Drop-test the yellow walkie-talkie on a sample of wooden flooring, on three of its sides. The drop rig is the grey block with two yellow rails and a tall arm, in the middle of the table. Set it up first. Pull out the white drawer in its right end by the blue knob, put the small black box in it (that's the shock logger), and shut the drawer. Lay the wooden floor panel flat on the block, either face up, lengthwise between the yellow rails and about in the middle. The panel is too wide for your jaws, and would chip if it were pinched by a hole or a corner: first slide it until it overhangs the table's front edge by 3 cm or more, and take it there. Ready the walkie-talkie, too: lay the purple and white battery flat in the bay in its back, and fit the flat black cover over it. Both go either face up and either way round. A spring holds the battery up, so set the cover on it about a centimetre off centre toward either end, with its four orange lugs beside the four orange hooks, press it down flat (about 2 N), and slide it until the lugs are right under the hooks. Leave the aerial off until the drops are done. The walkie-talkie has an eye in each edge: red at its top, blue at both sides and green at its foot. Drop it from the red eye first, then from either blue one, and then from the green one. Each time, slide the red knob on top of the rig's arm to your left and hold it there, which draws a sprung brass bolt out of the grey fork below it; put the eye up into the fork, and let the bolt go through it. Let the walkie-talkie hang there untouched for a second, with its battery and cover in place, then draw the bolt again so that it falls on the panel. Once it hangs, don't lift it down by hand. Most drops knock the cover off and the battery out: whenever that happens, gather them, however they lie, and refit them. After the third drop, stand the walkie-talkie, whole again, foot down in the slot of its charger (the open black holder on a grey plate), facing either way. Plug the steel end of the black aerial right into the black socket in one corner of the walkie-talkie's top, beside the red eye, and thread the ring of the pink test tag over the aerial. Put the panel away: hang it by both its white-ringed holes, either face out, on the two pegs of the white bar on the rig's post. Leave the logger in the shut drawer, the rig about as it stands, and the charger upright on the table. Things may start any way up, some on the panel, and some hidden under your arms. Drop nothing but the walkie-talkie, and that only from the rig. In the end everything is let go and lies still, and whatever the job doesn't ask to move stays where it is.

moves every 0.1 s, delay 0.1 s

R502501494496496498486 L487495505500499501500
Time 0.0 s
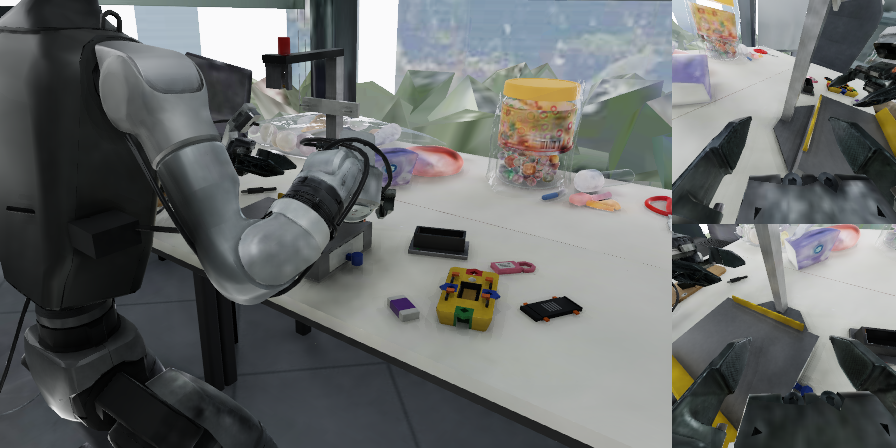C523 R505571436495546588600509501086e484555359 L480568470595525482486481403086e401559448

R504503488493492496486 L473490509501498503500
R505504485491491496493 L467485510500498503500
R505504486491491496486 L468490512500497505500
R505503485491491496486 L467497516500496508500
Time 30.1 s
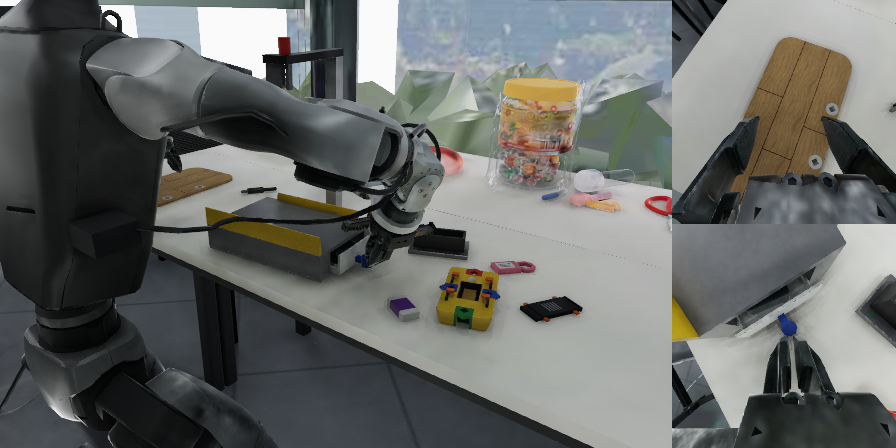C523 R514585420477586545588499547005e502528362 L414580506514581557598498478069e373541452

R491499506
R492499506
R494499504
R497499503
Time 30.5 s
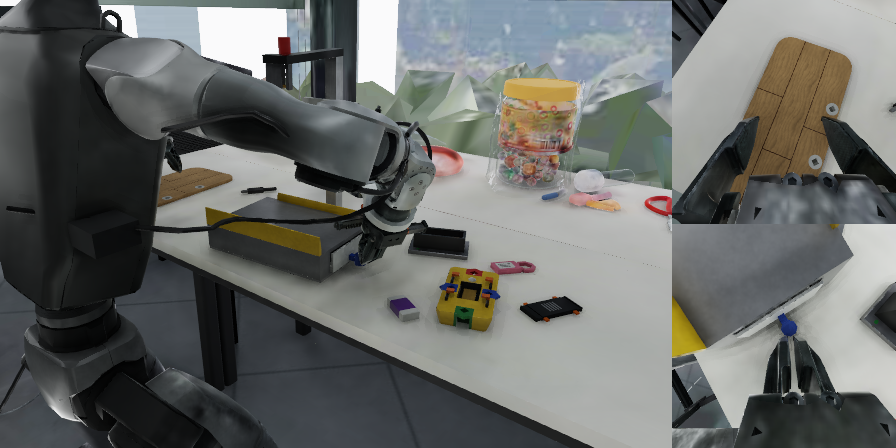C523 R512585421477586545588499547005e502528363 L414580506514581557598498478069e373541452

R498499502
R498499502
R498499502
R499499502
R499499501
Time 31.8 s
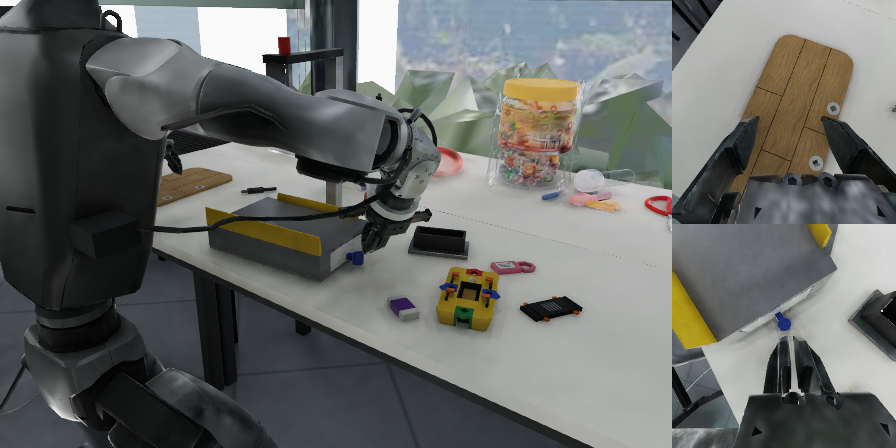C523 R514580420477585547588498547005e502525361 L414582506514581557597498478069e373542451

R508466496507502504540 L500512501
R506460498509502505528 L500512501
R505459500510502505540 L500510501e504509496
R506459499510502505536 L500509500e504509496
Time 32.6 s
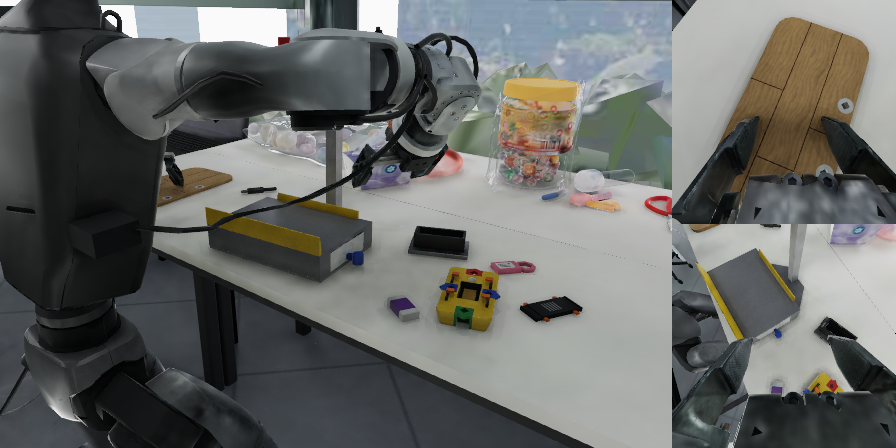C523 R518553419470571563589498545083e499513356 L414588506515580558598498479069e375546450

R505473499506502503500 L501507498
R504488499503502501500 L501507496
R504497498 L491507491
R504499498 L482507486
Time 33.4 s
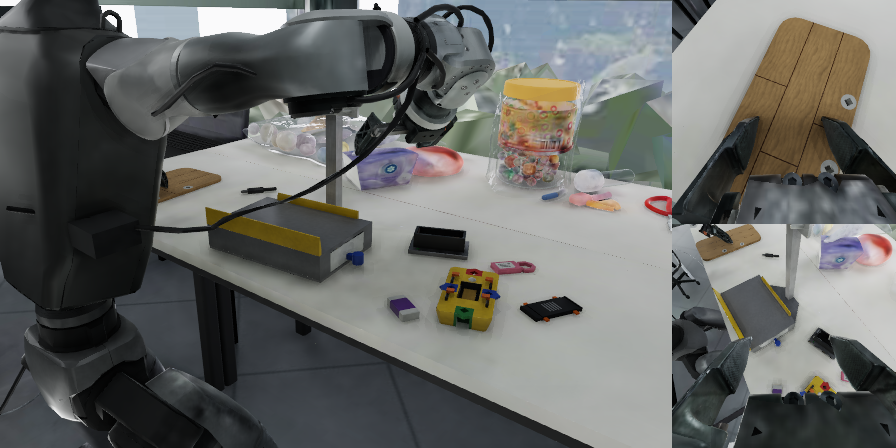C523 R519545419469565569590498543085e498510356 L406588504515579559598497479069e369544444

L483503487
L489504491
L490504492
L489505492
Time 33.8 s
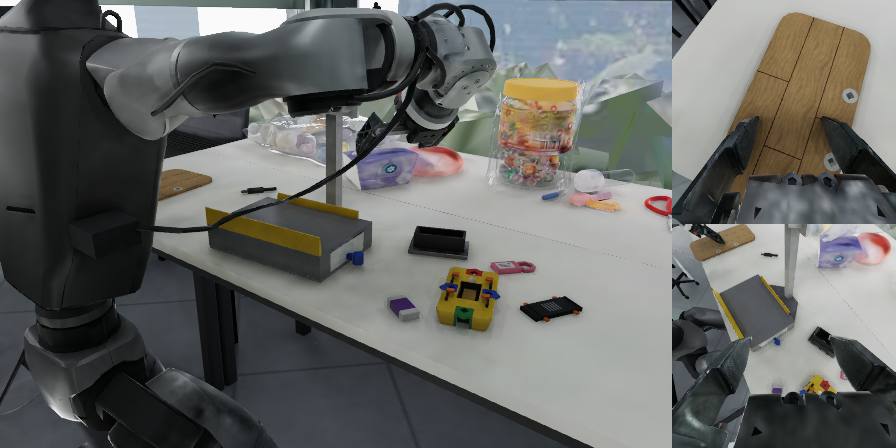C523 R519544419469565569590498543085e498510356 L402588500516580558597497477069e365541440

L488504492
L489504492
L489504492
L490504493
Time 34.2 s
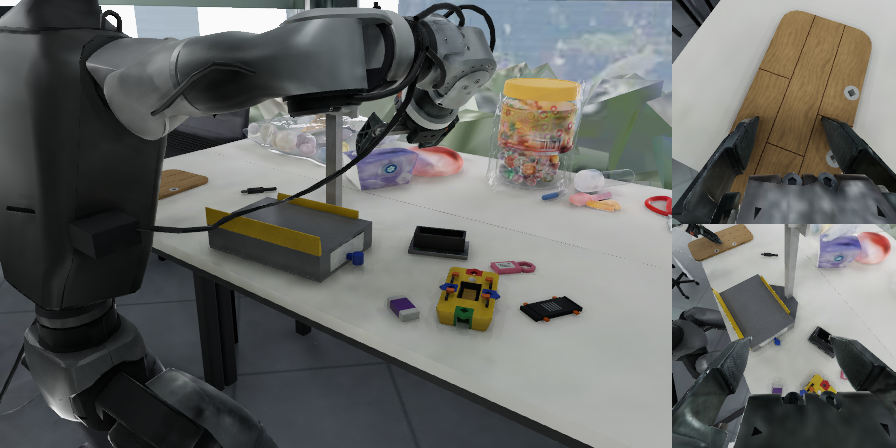C523 R519545419469565569590498543085e498510356 L399588499516580558597497477069e363540438

L491504494
L494504495
L495504495
L496504496
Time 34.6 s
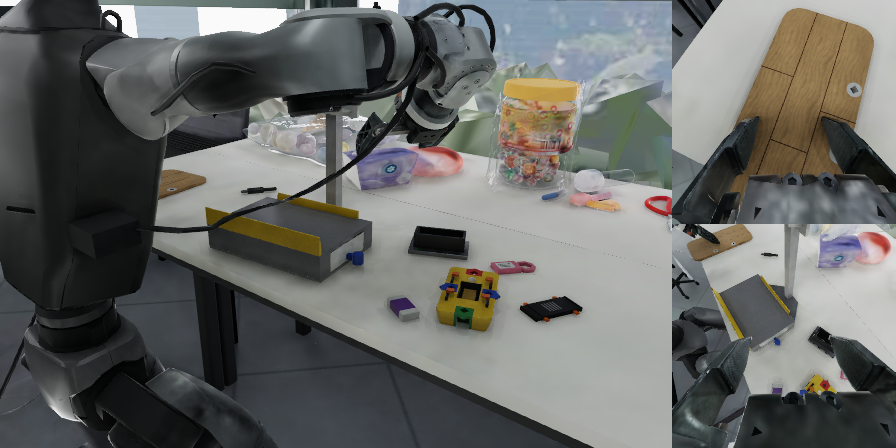C523 R519545419469565569590498543085e498510356 L397588498516580558597497477069e362539437

L496504496
L497504496
L497504496
L497504496
L497504497
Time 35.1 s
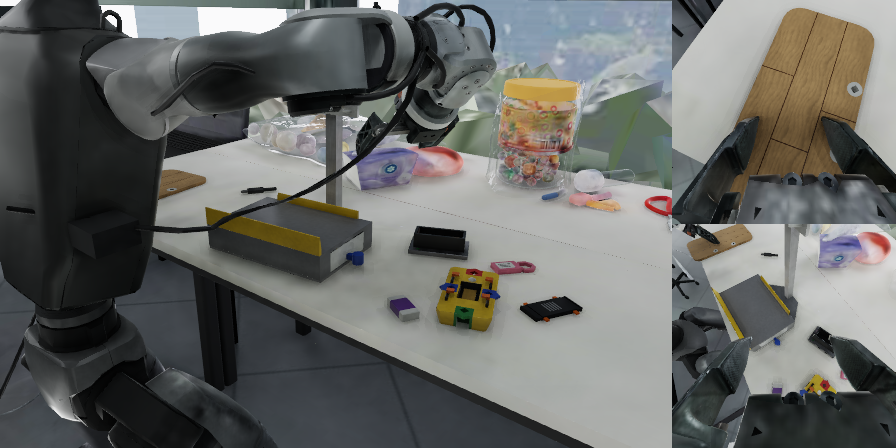C523 R519545419469565569590498543085e498510356 L397588498516580558597497477069e362539437

L498504497
L498504497
L498503498
L498503498
L499503498
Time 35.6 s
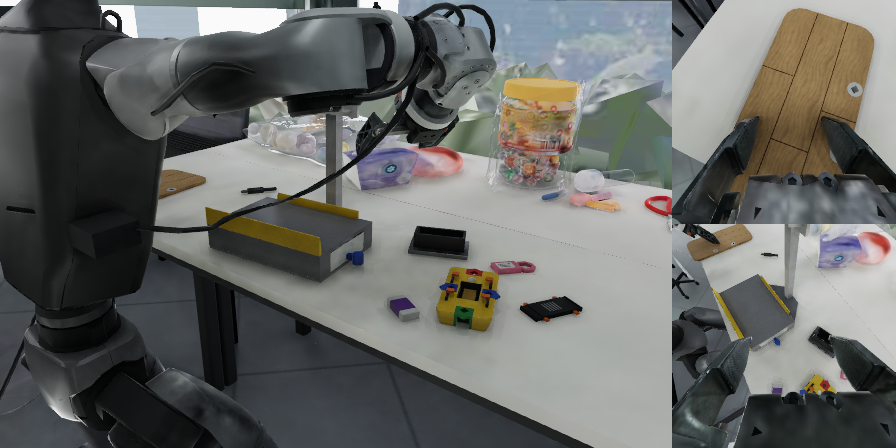C523 R519545419469565569590498543085e498510356 L397588498516579559597497477069e362539436

L499503498
L499503498
L499502498
L499502498
L499502498
L499503498
L499503498
L499502498
L497503496
L495503493
L494503492
L494503491
L495504490
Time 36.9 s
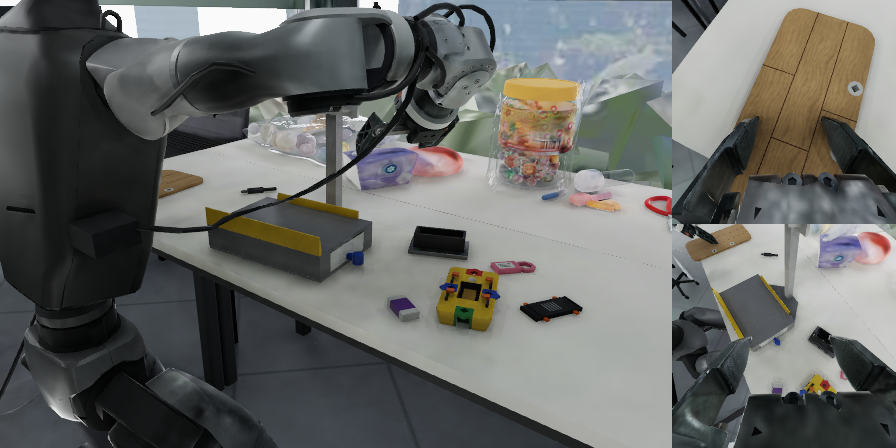C523 R519545419469565569590498543085e498510356 L395588496515579559598498478069e361539435

L495504491
L497504493
L499504495
L499504495
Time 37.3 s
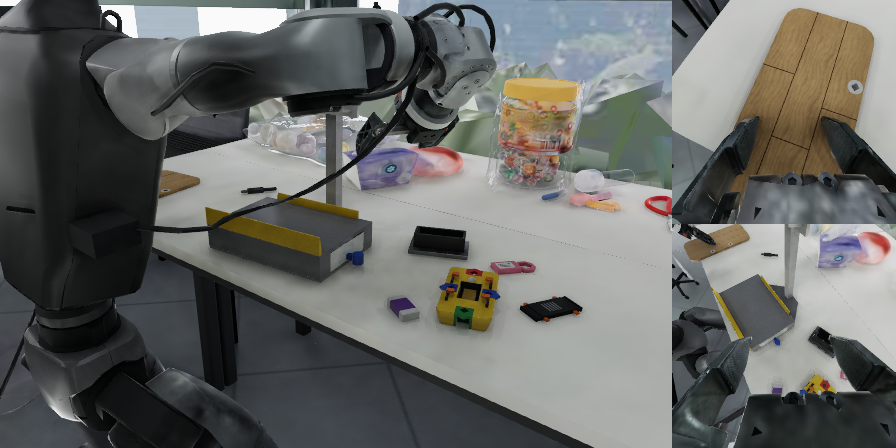C523 R519545419469565569590498543085e498510356 L394588495515579560598498478069e361539433

L499504495497501501500
L499504495497501501500
L499504496
L500504496
L500503496
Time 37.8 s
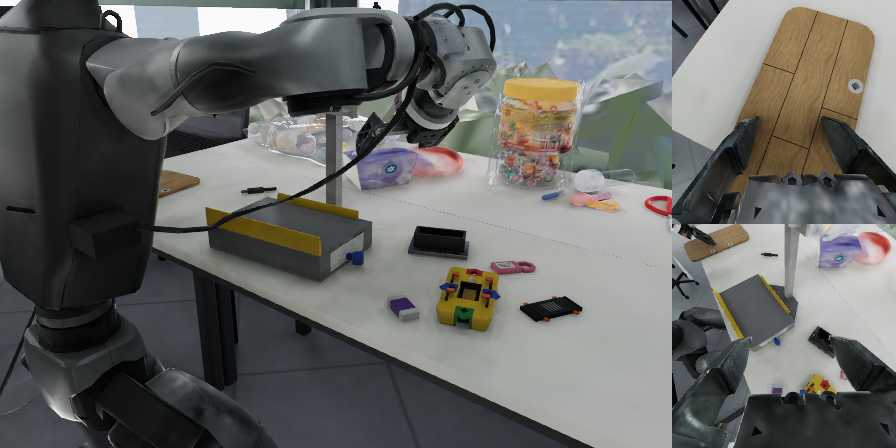C523 R519545419469565569590498543085e498510356 L394588495515579559597499478069e361538433

L500503496
L500503496
L500503496
L500503496
L500503496
L500503496
L498486494
L497468492
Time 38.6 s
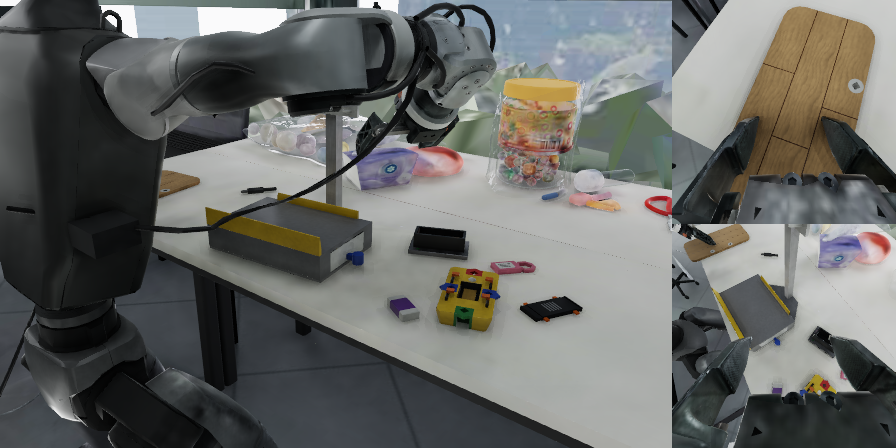C523 R519545419469565569590498543085e498510356 L393588494514580558597499478069e360538433

L495464488505503505500
L498465492514506508500
L496474488518509512492
L492478487519510514492
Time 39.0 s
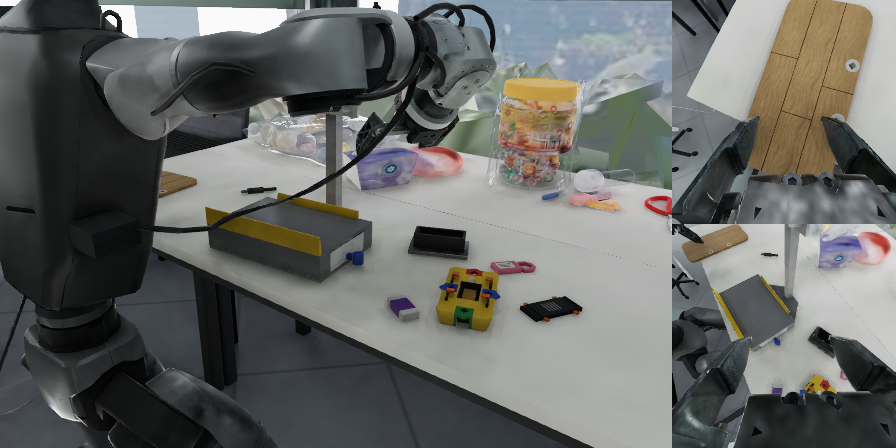C523 R519545419469565569590498543085e498510356 L388582486507582557596509474068e357532427

L493481487519511515490
L496483488519511515494
L499487489519512515492
L500490489518512515495
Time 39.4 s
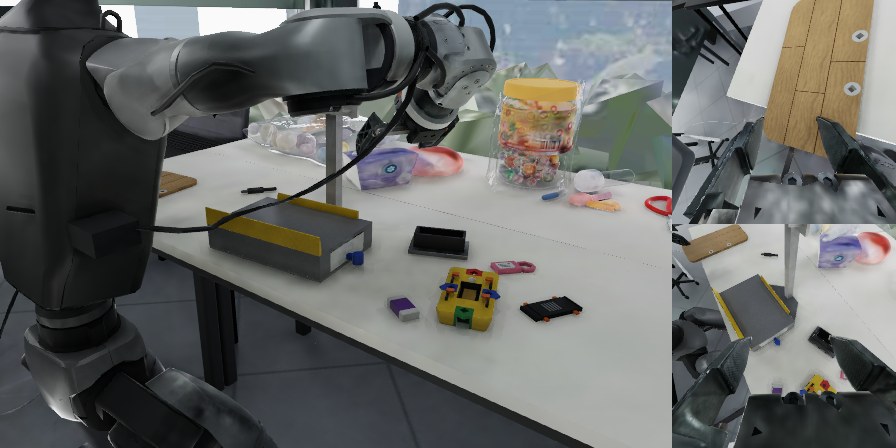C523 R519545419469565569590498543085e498510356 L382579478496572569589534469057e356529415

L502492491517512515493
L504494491517512515495
L504495490517512515492
L503497489516512515494
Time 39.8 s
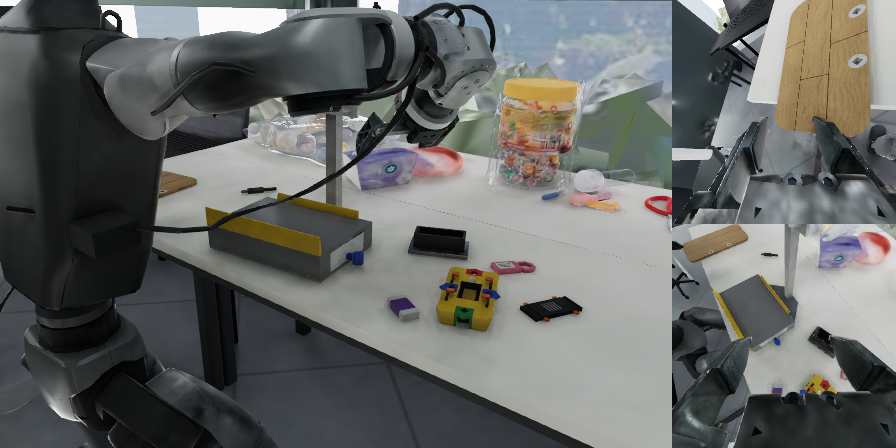C523 R519545419469565569590498543085e498510356 L379579473490558581575557467048e357527407

L504499489515512515492
L505500490515512514495
L505502489514511515495
L506503489514511515500
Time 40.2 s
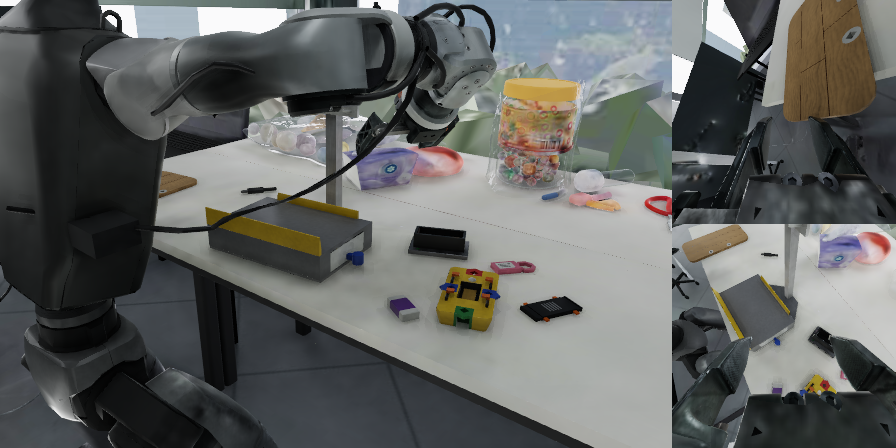C523 R519545419469565569590498543085e498510356 L376580469489542590556577471039e357527405

L506504490514511515500
L506505490513511515500
L508508492513511515500
L510509493512511515500
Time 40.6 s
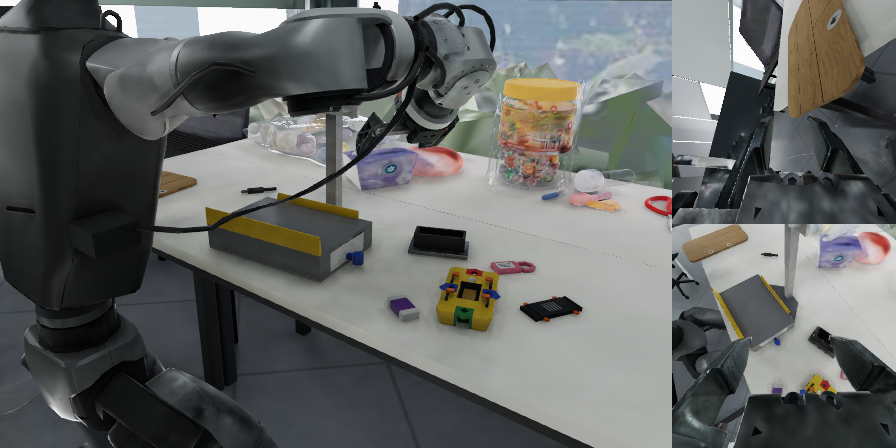C523 R519545419469565569590498543085e498510356 L376582466491525596536591480037e359531405

L511511496511511514500
L511511497510510513500
L510510498508508510500
L509509497506507508500
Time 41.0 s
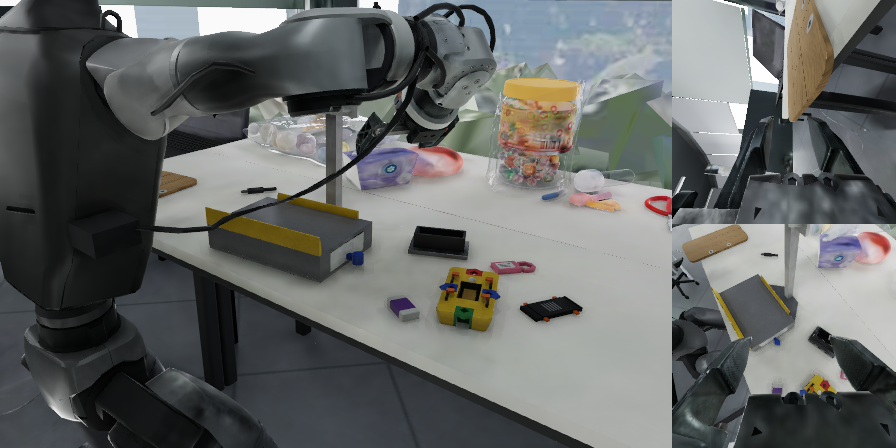C523 R519545419469565569590498543085e498510356 L377585466497510599516598490037e361538406

L509508498505507506500
L509508499505506506500
L509507499505506506500
L509506499504505505500
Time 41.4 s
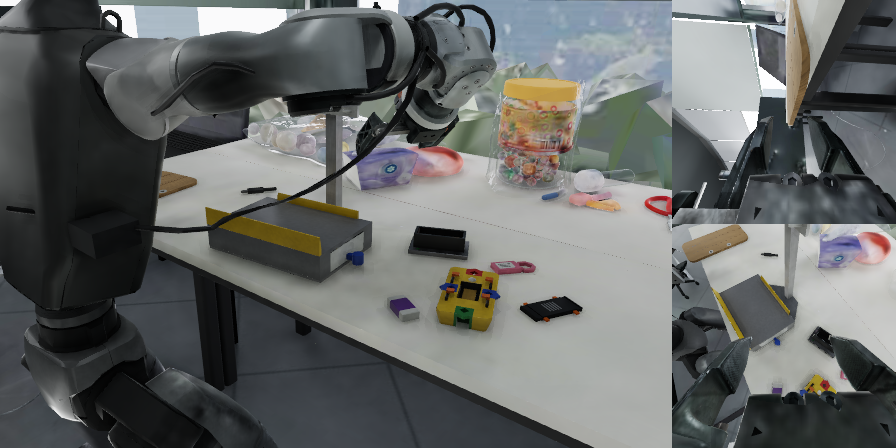C523 R519545419469565569590498543085e498510356 L379588466501503600505600497037e363543408

L507504499502505502500
L507502499500504499500
L506501499499503498500
L507500499499503497500
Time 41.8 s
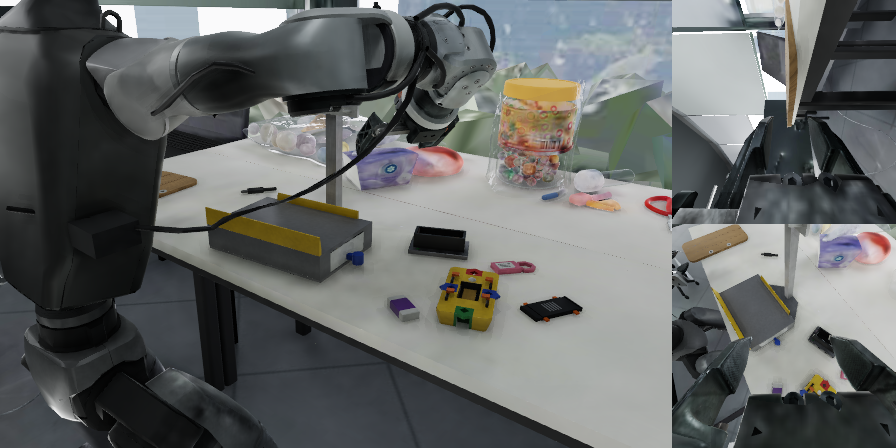C523 R519545419469565569590498543085e498510356 L379589466503500600500600500037e364545408

L507500499500503497500
L507500499500503497500
L505500500
L503500500
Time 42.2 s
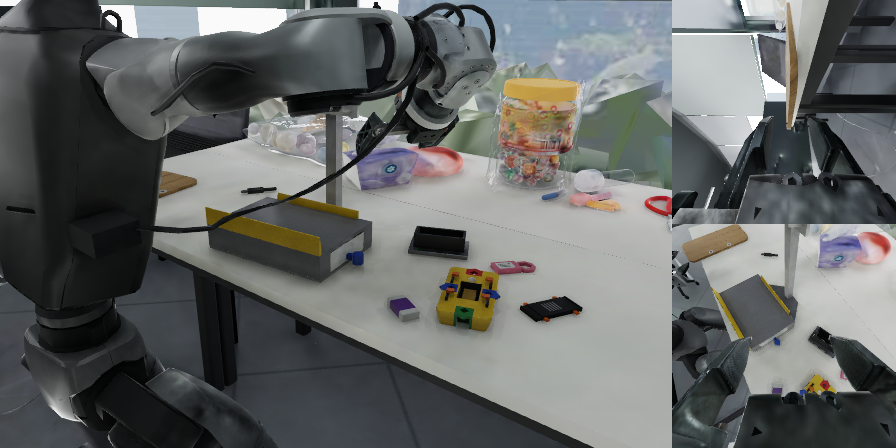C523 R519545419469565569590498543085e498510356 L380589466505501600502600499037e364545409

hold
hold
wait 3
L500500510500500500492
L499501519500500500492
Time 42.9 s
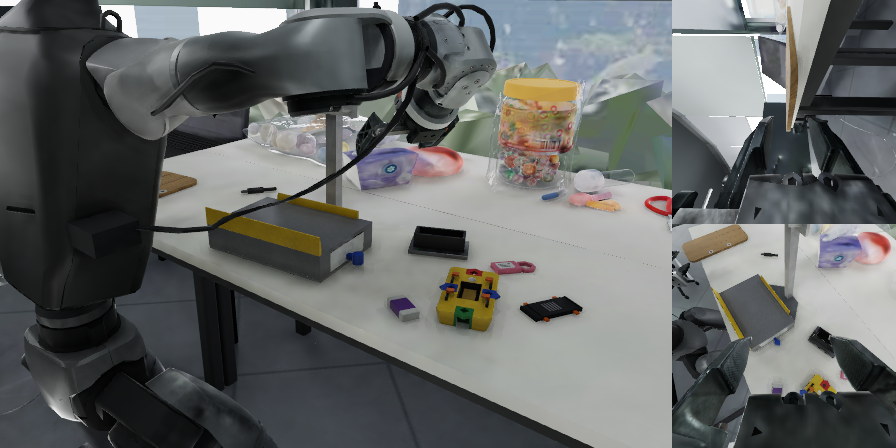C523 R519545419469565569590498543085e498510356 L381589466506500600502600500036e364545409

L497502518
L496502516
L496502514
L497501514
